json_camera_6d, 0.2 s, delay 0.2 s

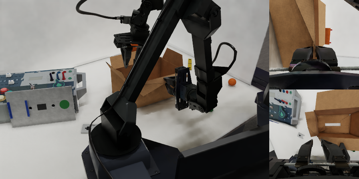R -11 -91 817, -23 74 63, 89 -11 45, 27. L 118 -32 872, -45 -36 82, -6 -90 -43, 2. Camera 586, 0 -83 -56
{"right": {"position": [-0.011, -0.091, 0.817], "rotation": [-0.400, -0.662, 0.634, 0.887, -0.106, 0.449], "gripper": 0.027}, "left": {"position": [0.118, -0.032, 0.872], "rotation": [-0.889, 0.248, -0.384, -0.064, -0.900, -0.432], "gripper": 0.002}}

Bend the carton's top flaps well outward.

{"right": {"position": [-0.026, -0.081, 0.813], "rotation": [-0.593, -0.682, 0.427, 0.795, -0.411, 0.447], "gripper": 0.028}, "left": {"position": [0.118, -0.032, 0.873], "rotation": [-0.889, 0.248, -0.385, -0.064, -0.900, -0.432], "gripper": 0.000}}
